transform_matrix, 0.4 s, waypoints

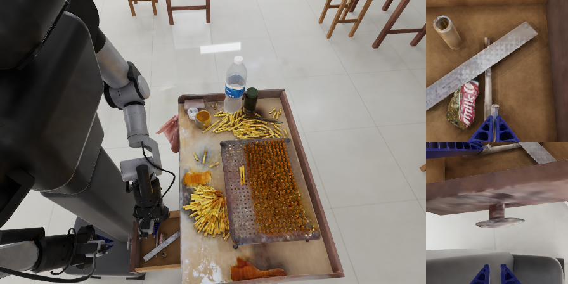R 10 -187 -59, 54 27 -80, 8 -96 -28, 11. L 142 -141 -107, 4 -57 -82, -100 -8 1, 5. Camera 356 -321 825, -1 53 -85, 100 2 0
right matrix: 0.839 0.079 0.539 0.010 -0.087 -0.958 0.275 -0.187 0.538 -0.277 -0.796 -0.059; gripper: 0.011
left matrix: 0.065 -0.997 0.039 0.142 -0.815 -0.076 -0.574 -0.141 0.576 0.006 -0.818 -0.107; gripper: 0.005

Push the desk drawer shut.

right matrix: 0.839 0.078 0.538 0.010 -0.087 -0.958 0.275 -0.187 0.537 -0.277 -0.797 -0.059; gripper: 0.009
left matrix: 0.061 -0.997 0.039 0.142 -0.814 -0.073 -0.577 -0.141 0.578 0.004 -0.816 -0.107; gripper: 0.019
